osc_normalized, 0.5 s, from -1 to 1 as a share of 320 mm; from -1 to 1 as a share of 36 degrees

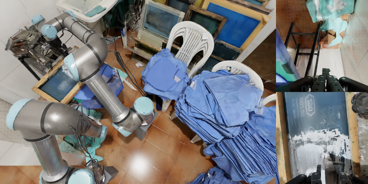R 722 -235 116, -27 -1 -96, 96 1 -27, 28. L 482 30 -10, 71 7 -70, -10 100 0, 0. Camera -167 22 1081, 26 -33 -91, -79 -61 0

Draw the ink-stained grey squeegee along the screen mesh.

[-0.007, -0.002, -0.001, 0.010, -0.001, 0.001, 1.00, 0.000, 0.000, 0.000, 0.000, 0.000, 0.000, 1.00]
